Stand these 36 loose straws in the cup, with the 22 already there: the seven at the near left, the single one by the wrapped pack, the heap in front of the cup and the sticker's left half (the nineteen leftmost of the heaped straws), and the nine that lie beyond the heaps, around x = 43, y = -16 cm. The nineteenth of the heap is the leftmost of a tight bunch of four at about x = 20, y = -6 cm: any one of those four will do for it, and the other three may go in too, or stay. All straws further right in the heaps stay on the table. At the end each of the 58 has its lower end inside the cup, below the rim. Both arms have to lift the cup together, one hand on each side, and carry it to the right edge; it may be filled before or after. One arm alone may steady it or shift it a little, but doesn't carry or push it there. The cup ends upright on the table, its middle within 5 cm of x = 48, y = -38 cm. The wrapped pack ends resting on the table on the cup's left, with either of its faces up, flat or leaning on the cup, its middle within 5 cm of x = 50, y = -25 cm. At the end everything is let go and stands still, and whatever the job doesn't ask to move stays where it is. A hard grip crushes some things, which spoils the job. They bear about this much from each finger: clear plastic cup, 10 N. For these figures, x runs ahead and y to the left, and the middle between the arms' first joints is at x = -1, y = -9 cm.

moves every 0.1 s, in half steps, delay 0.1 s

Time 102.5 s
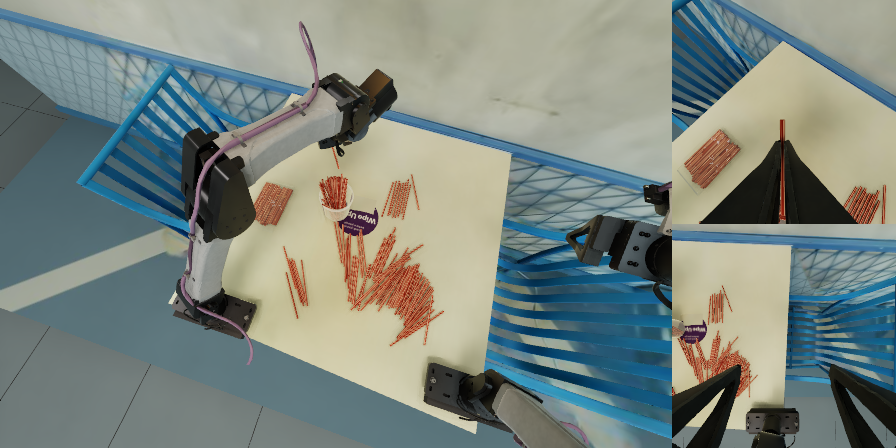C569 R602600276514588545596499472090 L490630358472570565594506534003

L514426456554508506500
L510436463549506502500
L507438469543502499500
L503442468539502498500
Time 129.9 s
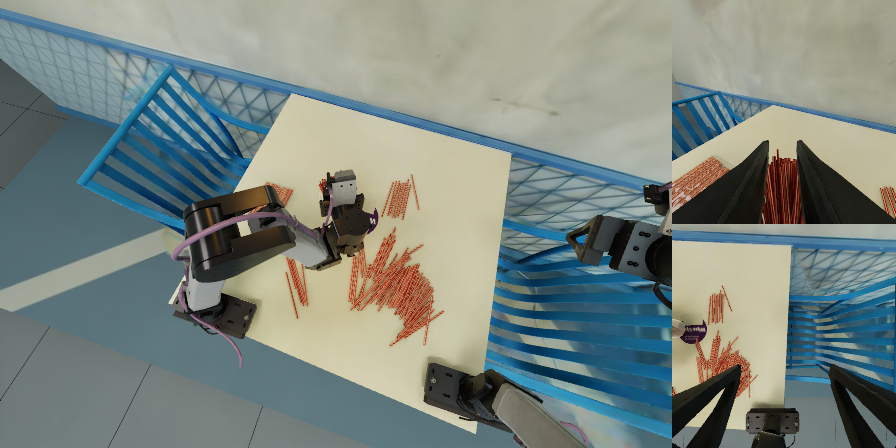C569 R602600276514588545596499472090 L495638335480501598598502520027

hold
hold
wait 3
L501478484498500500500
L501456469494500499500
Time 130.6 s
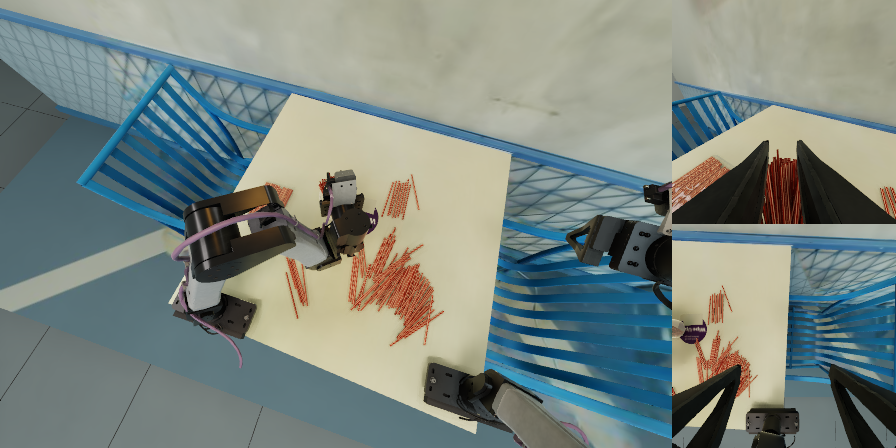C569 R602600276514588545596499472090 L495639335480501598598504520027

L493456449483500494500
L480462440474498486500
L467498435462494486500
L451534424449492489500
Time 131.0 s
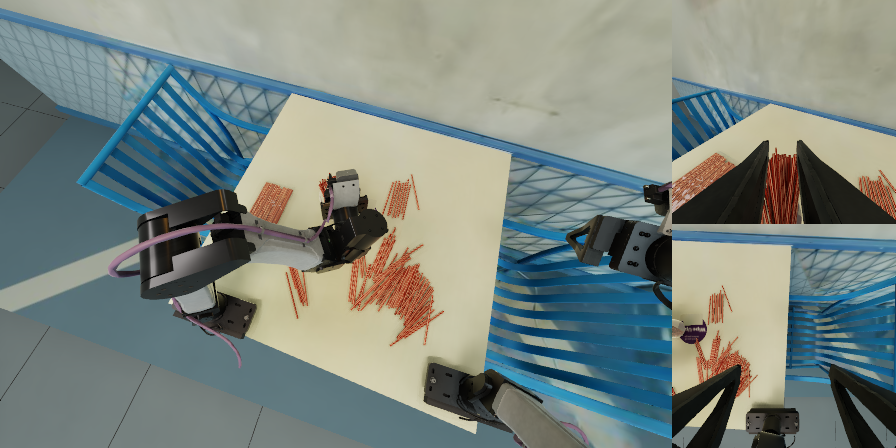C569 R602600276514588545596499472090 L497632330482507598598499518027

L436550408439494489500
L425546394430492483500
L415542385425488477535
L409538382421484477535
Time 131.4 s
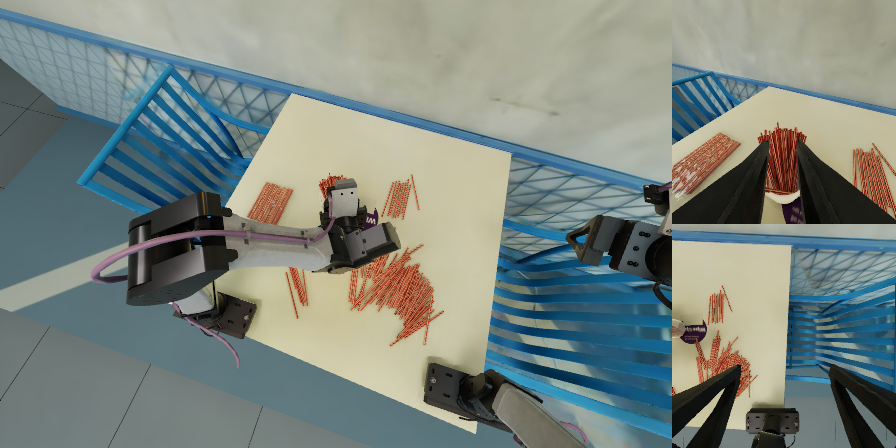C569 R602600276514588545596499472090 L496639321486528595599499514043

L406540385423482479518
L412540397430480483500
L426542410437482486500
L432546416441486489500
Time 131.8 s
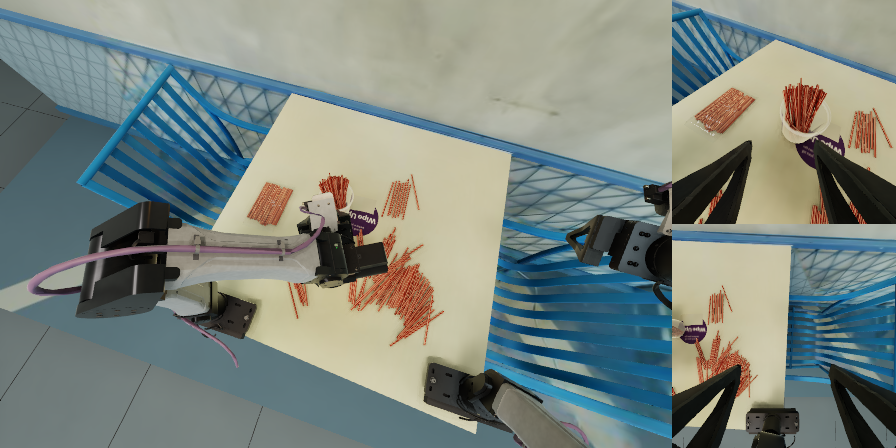C569 R602600276514588545596499472090 L488644307488557582598493520061

L439544415441490489500
L445538416443492488500
L451536416443492488500
L453536416443494488500
